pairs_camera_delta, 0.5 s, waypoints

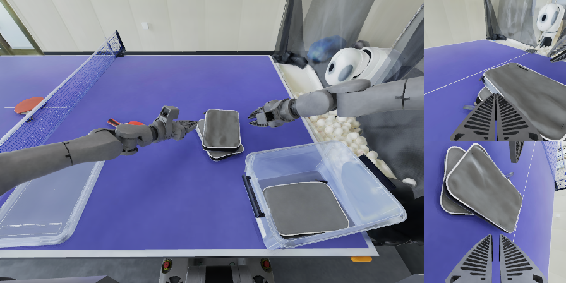R 180 -99 786, -40 5 91, -30 -95 -8, 14. L -80 -84 804, 55 -23 80, 78 48 -41, 0. Base. Head 0 48. Camera 650, 0 -66 -75

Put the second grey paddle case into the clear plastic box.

R: position x=-22 y=+36 z=+46 rotation rx=+0.5 ry=+0.0 rz=+0.3 grip=-1 | L: position x=+18 y=+21 z=+45 rotation rx=-0.5 ry=+0.7 rz=+0.8 | base forward=+0 left=+0 turn_left=+0.0 | head pan=+0.1 tilt=-0.1
